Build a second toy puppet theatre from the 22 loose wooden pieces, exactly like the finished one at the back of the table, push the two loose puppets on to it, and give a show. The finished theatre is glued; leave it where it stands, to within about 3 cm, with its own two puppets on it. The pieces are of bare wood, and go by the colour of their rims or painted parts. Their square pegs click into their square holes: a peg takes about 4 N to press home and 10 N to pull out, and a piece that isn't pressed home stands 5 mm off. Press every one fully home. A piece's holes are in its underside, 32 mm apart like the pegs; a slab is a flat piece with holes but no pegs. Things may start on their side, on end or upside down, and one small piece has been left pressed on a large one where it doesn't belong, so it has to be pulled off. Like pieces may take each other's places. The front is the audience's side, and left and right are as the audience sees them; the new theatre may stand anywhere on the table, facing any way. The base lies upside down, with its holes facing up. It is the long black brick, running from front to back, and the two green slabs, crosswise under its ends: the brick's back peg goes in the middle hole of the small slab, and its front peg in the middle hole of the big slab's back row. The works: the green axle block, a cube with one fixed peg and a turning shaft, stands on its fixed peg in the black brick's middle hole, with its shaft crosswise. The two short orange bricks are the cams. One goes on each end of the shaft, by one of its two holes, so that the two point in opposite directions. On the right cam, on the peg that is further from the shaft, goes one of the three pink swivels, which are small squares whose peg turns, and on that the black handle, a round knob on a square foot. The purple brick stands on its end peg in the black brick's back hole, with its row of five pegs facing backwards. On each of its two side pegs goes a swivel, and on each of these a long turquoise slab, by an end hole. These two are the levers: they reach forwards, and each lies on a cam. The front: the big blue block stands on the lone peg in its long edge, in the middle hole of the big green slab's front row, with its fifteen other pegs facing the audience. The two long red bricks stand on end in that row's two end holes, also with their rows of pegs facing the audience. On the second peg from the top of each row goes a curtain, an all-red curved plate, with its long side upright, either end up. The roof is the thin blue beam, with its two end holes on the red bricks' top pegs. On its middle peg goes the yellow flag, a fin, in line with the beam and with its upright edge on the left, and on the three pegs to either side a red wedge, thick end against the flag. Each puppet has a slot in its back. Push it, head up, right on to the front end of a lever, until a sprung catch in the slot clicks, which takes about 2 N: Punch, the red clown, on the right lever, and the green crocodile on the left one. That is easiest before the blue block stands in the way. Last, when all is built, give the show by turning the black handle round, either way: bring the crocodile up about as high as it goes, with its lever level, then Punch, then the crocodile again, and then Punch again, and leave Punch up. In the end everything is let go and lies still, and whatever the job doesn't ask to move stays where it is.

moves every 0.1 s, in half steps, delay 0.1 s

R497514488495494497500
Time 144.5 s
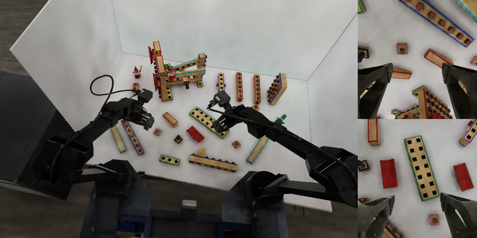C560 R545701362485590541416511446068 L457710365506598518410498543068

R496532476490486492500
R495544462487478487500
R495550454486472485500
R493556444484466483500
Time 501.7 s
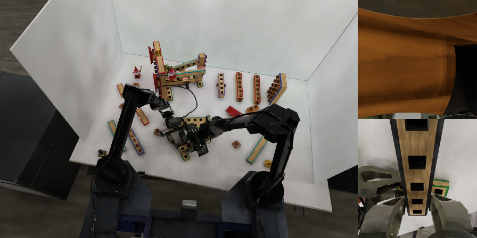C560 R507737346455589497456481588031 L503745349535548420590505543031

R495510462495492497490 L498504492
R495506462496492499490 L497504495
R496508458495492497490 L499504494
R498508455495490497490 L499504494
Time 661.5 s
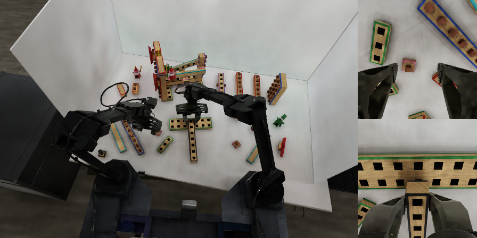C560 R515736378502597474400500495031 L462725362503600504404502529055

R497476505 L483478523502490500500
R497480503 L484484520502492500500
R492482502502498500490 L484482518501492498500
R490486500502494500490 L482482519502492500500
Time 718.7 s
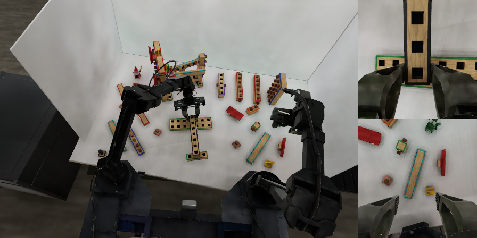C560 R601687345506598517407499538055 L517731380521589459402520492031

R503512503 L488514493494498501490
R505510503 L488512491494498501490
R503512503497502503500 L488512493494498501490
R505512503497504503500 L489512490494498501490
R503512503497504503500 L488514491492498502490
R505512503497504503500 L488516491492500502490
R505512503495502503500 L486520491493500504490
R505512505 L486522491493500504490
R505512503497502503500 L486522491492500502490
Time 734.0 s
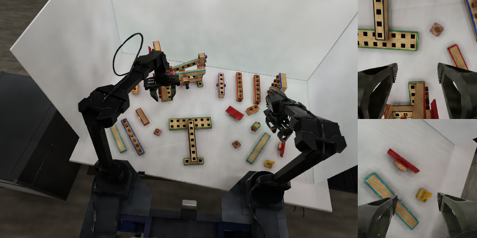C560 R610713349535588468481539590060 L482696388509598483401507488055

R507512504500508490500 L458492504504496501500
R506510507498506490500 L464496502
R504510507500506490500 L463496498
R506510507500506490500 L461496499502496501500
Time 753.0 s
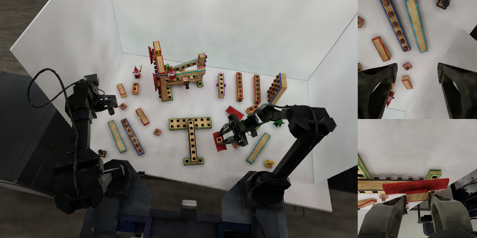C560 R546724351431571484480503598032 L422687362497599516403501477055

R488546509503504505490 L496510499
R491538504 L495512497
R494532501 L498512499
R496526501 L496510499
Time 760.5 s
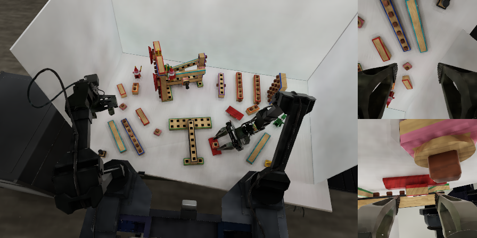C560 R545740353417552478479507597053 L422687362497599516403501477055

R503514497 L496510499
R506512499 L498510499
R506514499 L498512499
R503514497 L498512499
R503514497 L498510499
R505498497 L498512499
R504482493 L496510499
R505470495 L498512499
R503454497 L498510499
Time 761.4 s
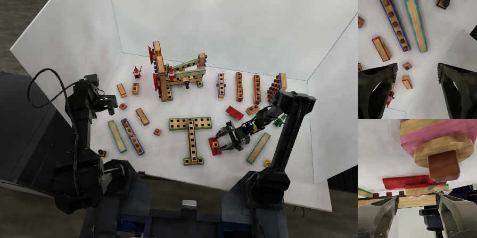C560 R545740353418552478478507597055 L422687362497599516403501477055

R506430507504500501513 L498510499
R510410516508498500513 L498510499
R527426537520490497507 L496510499
R541450554529482493500 L496512499
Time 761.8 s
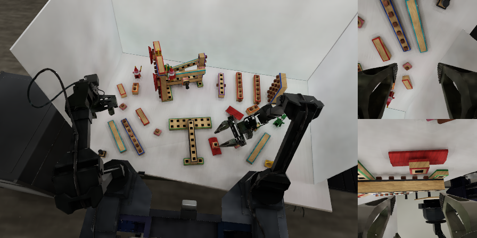C560 R546729355419554478476504597066 L422687362497599516403501477055

R536474547525488494500 L498510499
R541484552527488494500 L498510499
R549490558531484491500 L496510499
R540490546523488493500 L498510499
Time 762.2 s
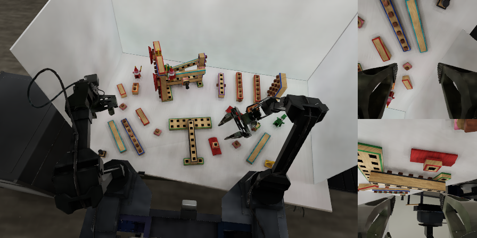C560 R552725363423560478466490593067 L422687362497599516403501477055

R542490548523488493500 L498510499
R550490556526484490500 L496510499
R543494545521488491500 L498510499
R546490549522488491500 L496508499
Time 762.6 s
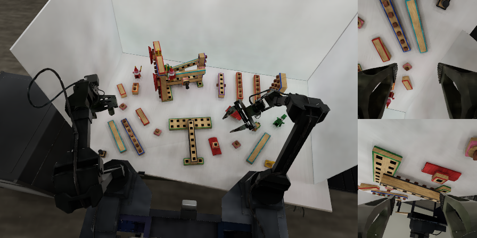C560 R558723371428567480456479587067 L422688362497599516403501477055

R554488555526484488500 L496508499
R548490548522488491500 L498508499
R553486549522488489500 L498508499
R558484554525486486500 L498508499
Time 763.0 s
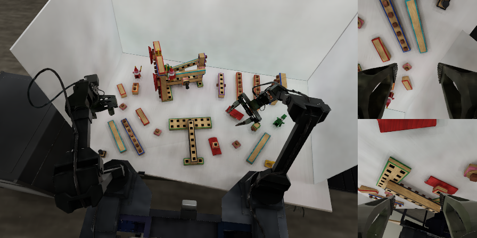C560 R565722379434574483447471579067 L422688362497599516403501476055

R553484549522488489500 L498508499
R557482550522488487500 L498508499
R560478554523484484500 L498506499
R557478550523488484500 L498508499
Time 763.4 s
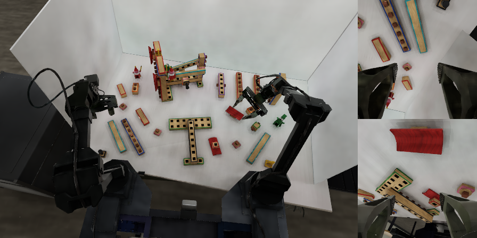C560 R573720386442580487437465569067 L422688362497599516403501476055

R563476549523488484500 L498506499
R568472554525486482500 L498508499
R563474549521488483500 L498506499
R565468551523488482500 L498508499
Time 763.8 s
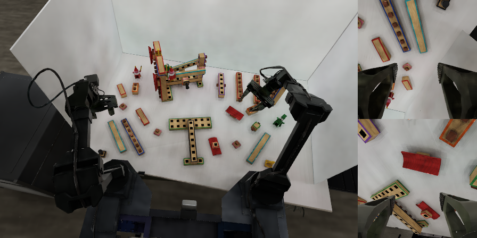C560 R582717394451587492427464558067 L422688362497599516403501476055

R569466550523488482500 L498506499
R567466548521488483500 L498508499
R571464547520490481500 L498508499
R573460547522488479500 L498508499
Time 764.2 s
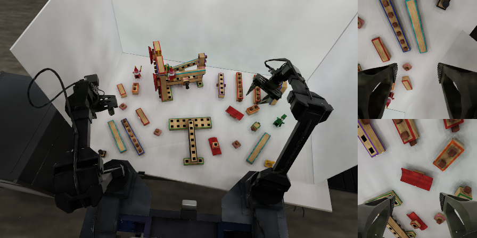C560 R591713402460592498419465547067 L422688362497599516403501476055

R572458545522490479500 L498508499
R574454542519490477500 L498508499
R576450544519490477500 L498508499
R574450542519490477500 L500506498
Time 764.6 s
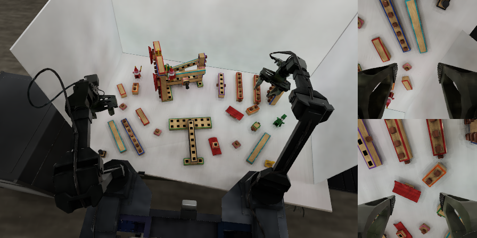C560 R601708408471596505411472536067 L422688362497599516403501476055

R589440545522490472500 L497508497
R599430547523488468500 L498506499
R609422546524486464500 L498508499
R619418544524488462500 L498508499
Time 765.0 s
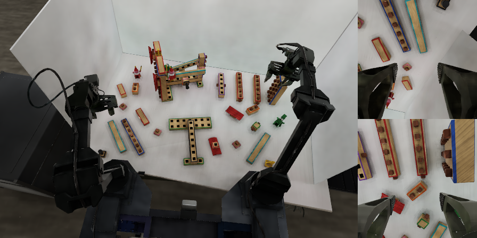C560 R614700416486598513404483524067 L422688362497599516403501476055

R592458532517492469500 L498508499
R565496522513498478500 L498508499
R547516516511500485500 L500508500
R535514508508500490500 L498506500
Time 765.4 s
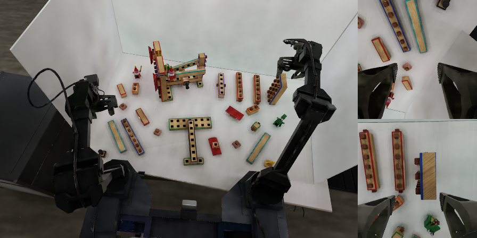C560 R627696421501598521402497518067 L422688362497599516403501476055

R526512504507502494500 L498506499
R517510504503502497500 L498506499
R513512503 L498506499
R515510503 L498508499
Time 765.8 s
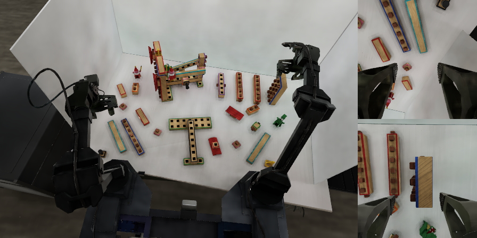C560 R629701422503597523401499516067 L422688362497599516403501476055

R513506503 L498506499
R513504503506504499500 L498506500
R513504503506504499500 L498506500
R513502501 L498506500
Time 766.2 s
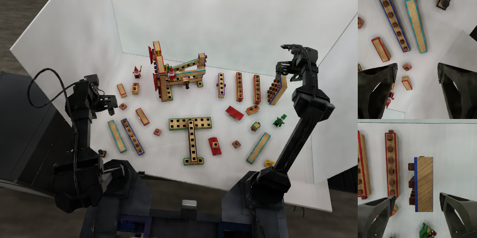C560 R629704423503597523401500517067 L422688362497599516403501476055

R511498502 L500508498
R510492500 L500508498
R510488500 L498506499
R510488500 L498506499
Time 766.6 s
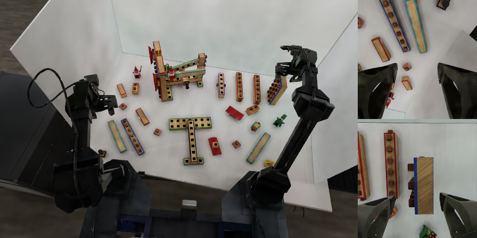C560 R629705423503597523401500517067 L422688362497599516403501476055

R512490499 L498506499
R510490500 L498506499
R510488500 L498506499
R513488501 L498506499
R510488500 L498508499
R510488500 L498508499
R510486500 L498506499
R511486502 L500506498
R510488500 L498506499
R511486502 L498506499
R513486501 L498506499
R511486502 L498506499
R510488500 L498508499
R512484499 L498506499
R509490502 L498506499
R510484500 L498508499
R513484501 L498506499
R510490500 L498506500
R509486502 L498506500
R513488501 L498508499
R508488500 L498506499
R512492499 L498508499
R520492499504506499500 L498508499
R521494501504504499500 L498506499
R522498499504506499500 L498506499
R517508504 L498508499
R514514509 L498506499
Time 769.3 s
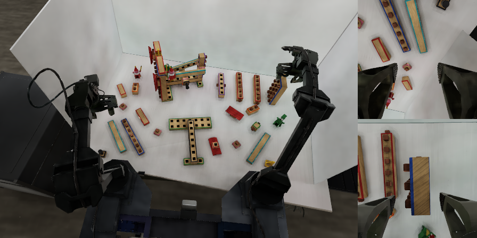C560 R631706423504597524402499518067 L422688362497599516403501476055

R507526511 L498506499
R507524513 L498506499
R507526511 L498506499
R507524511 L498506499
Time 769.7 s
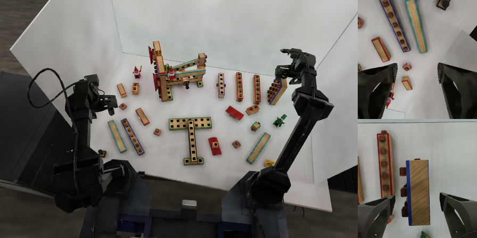C560 R632712424504597524402500519067 L422688362497599516403501476055

R505526511 L498506500
R504522516504500499500 L498506499
R503510514 L498506499
R503506514 L498506500
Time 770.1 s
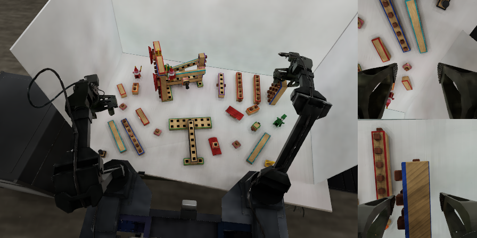C560 R633718425504597523402499519067 L422688362497599516403501476055

R504500516 L498508499
R504498518 L498506499
R504498518506500499500 L498506499
R502498518506500499500 L498506499
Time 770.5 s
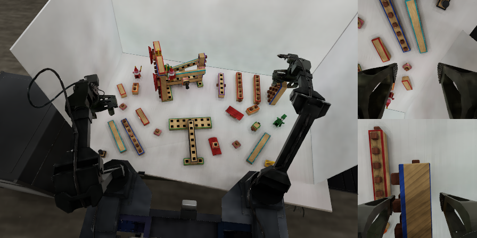C560 R633721426504597523402499519067 L422688362497599516403501476055

R502498516505500497500 L496506499
R500494516505500497500 L498508499
R501488512 L499508496
R503482512 L498506499
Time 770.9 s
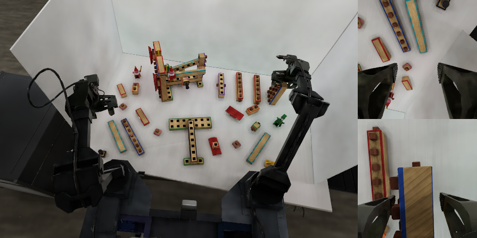C560 R633723427504597523402499519067 L422688362497599516403501476055

R504484509 L498508499
R501484512 L496506499
R505484511 L498508500
R503482512 L498506500
R504486509 L500506498
R502484510 L498506499
R500484510 L498506499
R502484510 L498506500
R500484510 L498506500
R504482509 L498506499
R502484510 L500506498
R503482512 L498506499
R502486508 L498506499
R502486508 L498506500
R505480511 L500506498
R501482512 L500508498
R502484510 L498506499
R502486508 L500506498
R500486508 L498506499
R502486510 L498506500
R502486510 L500506498
R500484510 L498506499
R502484510504500499460 L498508499
R502484508504500499460 L500506498
R502484510504500499460 L498506500
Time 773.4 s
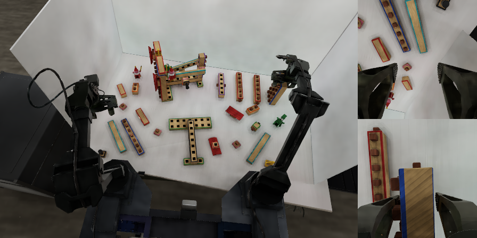C560 R633723427504597524402499519048 L422688362497599516403501476055

R506484507504500499460 L500506500
R504484509506500499460 L500506498
R504484509506502499460 L498506500
R504484509 L498506499
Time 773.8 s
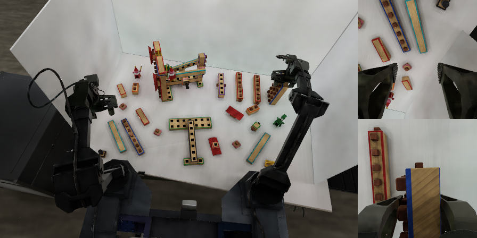C560 R632723427504597524402499518043 L422688362497599516403501476055

R502484510 L498508499
R504484509 L498508499
R504482509 L498506500
R502484508 L498506499
R504484509 L498508499
R504486507 L498506499
R503486505 L498508499
R502484508 L498508499
R504482507 L498506499
R506486507 L497508497
R504484507 L496506499
R502482510 L498506499
R504482507 L498506499
R501486506 L498506499
R504482507 L498506499
R503486505 L500506498
R504484507 L498508499
R501486506 L500506498
R503484505 L496506499
R503488503 L498506499
R503486503 L498506499
R501486504 L500506498
R499486504 L498506499
R501486506 L498508499
R503464505 L498506499
R501442506 L500506500
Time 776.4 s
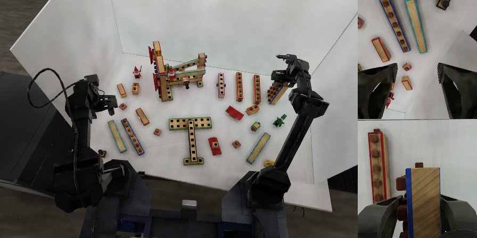C560 R633723428504597524402499518043 L422688362497599516403501476055

R501408506 L500508498
R505378511507502496490 L498506500
R474366504509488496490 L498506499
R441376493508476498490 L496506499
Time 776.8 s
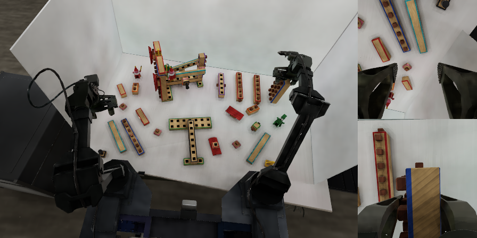C560 R632715426503598521402499518043 L422688362497599516403501476055

R419408488508468498490 L498506500
R408442483506466499490 L500508498
R420460482506470499490 L498506499
R427466476506472499490 L498506499
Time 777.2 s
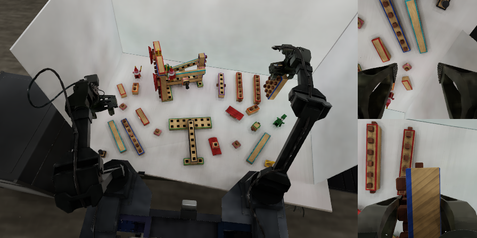C560 R619705424499597522400499500043 L422688362497599516403501476055

R425470470506472499490 L498506499
R428472472506472501490 L498506499
R429476467504472501490 L498506499
R425480462504470501490 L498506499
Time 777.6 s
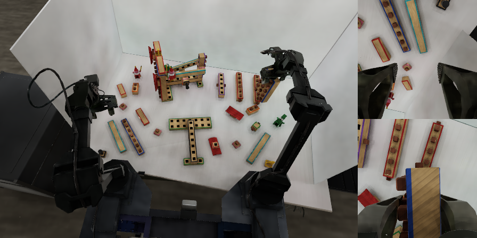C560 R607704418494598521402498482043 L422688362497599516403501476055

R429480461506472501490 L498506499
R428482457506472501490 L498506499
R431488452506472501490 L498506499
R431490452506470501490 L498506499
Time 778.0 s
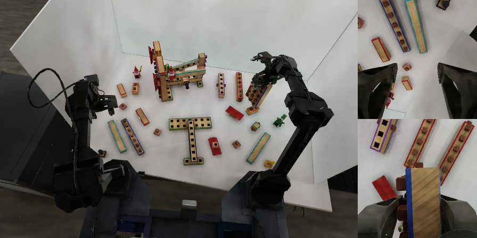C560 R595705410490597520406498465043 L422688362497599516403501476055

R436494447504472501490 L498506499
R437496443504472499490 L498506500
R439496442504472499490 L498506500
R459492464504482501490 L498508499
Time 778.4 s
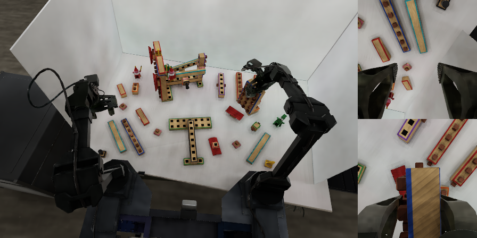C560 R585706400486597519414498448043 L422688362497599516403501476055

R460498460502482501490 L498506499
R458502450504480501490 L498506500
R449506440504474501490 L498506499
R459502458502482501490 L500506498
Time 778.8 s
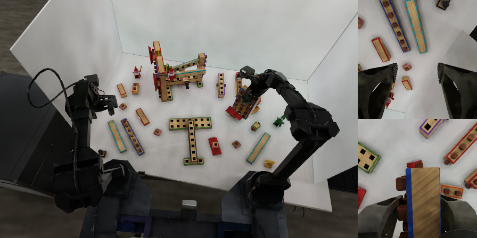C560 R578707392484597517422498438043 L422688362497599516403501476055

R465506457502484501490 L498506499
R469510454502482501490 L498506499
R468514450502482501490 L498506500
R470512458502484501490 L498506500
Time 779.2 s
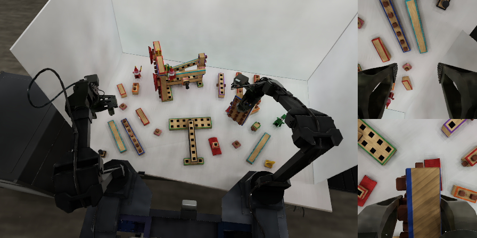C560 R572709384482597516430498429043 L422688362497599516403501476055

R480504474502490501490 L498506500
R490512484 L500506498
R492518494 L498506499
R495522495 L498506499
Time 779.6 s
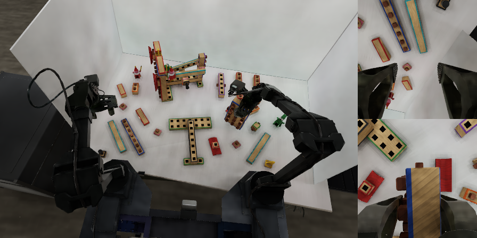C560 R569711379480597516434499425043 L422688362497599516403501476055

R495522497 L498506499
R494524493496498501490 L500506498
R494526493 L498508499
R494524491 L498508499
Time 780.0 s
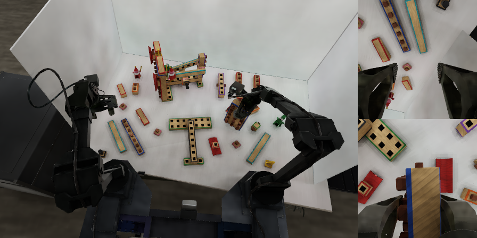C560 R569714379480597517434500425043 L422688362497599516403501476055

R494522493 L500506498
R497518495 L498506499
R495512495 L498506499
R495508495 L500506498
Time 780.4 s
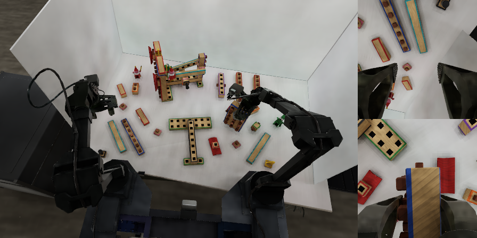C560 R569716379480597516434499425043 L422688362497599516403501476055

R495508495 L498506499
R497506495 L498508499
R495506495 L498506499
R497506495 L498506499
R495506495 L497508497
R497506497 L498506499
R497506495 L498506500
R497506495 L499508496
R495506495 L500506498
R497506495 L498506499
R497508495 L498506499
R495506495 L498508499
R497506495 L498506499
R494508493 L498506499
R497506495 L500506498
R495508495 L498506499
R497508495 L498506500
R497508495 L498506499
R495506495 L498506500
R495506495 L498508499
R497506495 L500506498
R497506497 L498506500
R497506497 L498506499
R497516497500500498490 L498506499
R499524496499500496490 L498508499
R499522496 L500506500
R499522494499500496490 L498506499
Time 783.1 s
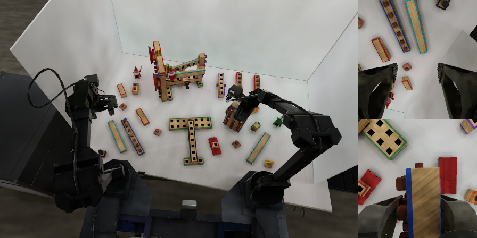C560 R568719378481597516435500424043 L422688362497599516403501476055

R499520496 L498506499
R497522495499500496490 L498506499
R499518496 L498506499
R497514497 L498506499
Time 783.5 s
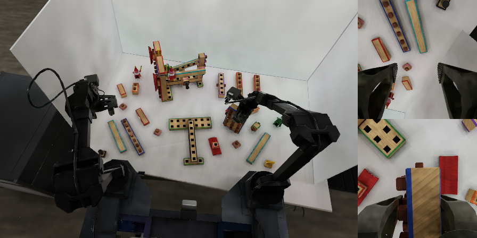C560 R568721378483597517435502424043 L422688362497599516403501476055

R499514496 L498506499
R500512498 L498506499
R497514497 L498506499
R497512495 L498506499
